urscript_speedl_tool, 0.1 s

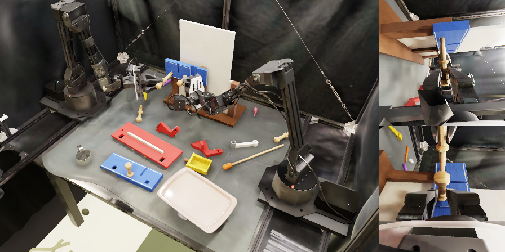R -18 697 1037, -51 2 86, -4 -100 0, 13. L -114 700 1025, 99 0 13, 0 -100 -3, 12. Camera 855, 0 68 74, 100 0 0

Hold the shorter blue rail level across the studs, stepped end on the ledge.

speedl(in_tool([0.000, 0.000, 0.000, 0.00, 0.00, 0.00]), a=5) # right
rq_move(255) # right
speedl(in_tool([0.013, -0.003, 0.002, 0.00, 0.00, 0.00]), a=5) # left
rq_move(255) # left
